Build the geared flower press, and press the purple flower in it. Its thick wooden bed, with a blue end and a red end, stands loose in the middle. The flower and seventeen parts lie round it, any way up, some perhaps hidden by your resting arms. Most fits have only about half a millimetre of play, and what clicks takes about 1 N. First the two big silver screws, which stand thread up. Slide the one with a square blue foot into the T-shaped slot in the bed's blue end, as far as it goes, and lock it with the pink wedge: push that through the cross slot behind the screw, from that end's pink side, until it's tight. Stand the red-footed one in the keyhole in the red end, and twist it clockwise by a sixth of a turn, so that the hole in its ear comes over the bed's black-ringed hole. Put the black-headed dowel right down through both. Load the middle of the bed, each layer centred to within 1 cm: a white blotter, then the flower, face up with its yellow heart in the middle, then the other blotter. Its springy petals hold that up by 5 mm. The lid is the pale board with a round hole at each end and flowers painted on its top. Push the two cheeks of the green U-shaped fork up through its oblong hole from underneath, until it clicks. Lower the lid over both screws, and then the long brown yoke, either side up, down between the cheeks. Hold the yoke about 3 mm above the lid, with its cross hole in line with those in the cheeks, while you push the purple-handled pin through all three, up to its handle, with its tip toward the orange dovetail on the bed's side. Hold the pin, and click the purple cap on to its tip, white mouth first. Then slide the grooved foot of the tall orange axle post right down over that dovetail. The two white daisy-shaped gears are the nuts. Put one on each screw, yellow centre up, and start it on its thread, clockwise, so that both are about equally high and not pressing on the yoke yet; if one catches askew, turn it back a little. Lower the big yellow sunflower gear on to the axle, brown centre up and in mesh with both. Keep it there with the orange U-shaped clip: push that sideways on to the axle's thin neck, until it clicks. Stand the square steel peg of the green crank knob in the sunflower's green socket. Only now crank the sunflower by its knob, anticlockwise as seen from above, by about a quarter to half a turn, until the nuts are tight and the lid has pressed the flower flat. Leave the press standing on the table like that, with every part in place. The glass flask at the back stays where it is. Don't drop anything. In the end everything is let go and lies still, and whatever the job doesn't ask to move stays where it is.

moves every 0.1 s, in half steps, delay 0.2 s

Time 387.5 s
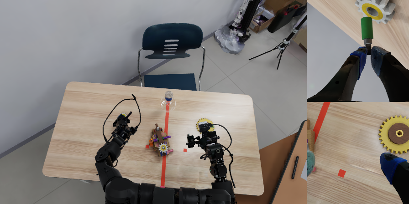C564 R548774344474571566596514522077e570745260 L447796375480570569438545436006e449733297

R391478562503490512500
R391478562503490510500
R391480560503490510500
R393478560503490510500
R395480559501490510500
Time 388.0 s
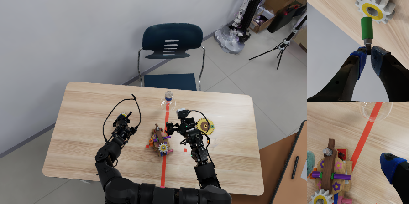C564 R520769359461566564592523532077e557745277 L447796375480570569438545436006e449733297

R418484547501492508500
R441490533500494504500e484470544
R473498514e502482524
R497500506
R506502503
